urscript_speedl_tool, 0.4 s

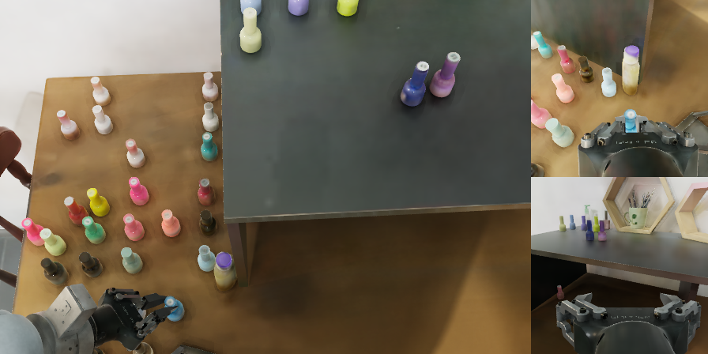R 445 688 226, -40 28 87, 91 -1 42, 102. L -149 926 260, 55 73 42, 61 0 -79, 16. Camera 986, 0 89 46, 100 0 0

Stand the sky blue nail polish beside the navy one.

speedl(in_tool([0.000, 0.000, 0.000, 0.00, 0.00, 0.00]), a=5) # right
rq_move(0) # right
speedl(in_tool([0.114, -0.018, -0.103, 0.00, 0.00, 0.00]), a=5) # left
rq_move(255) # left
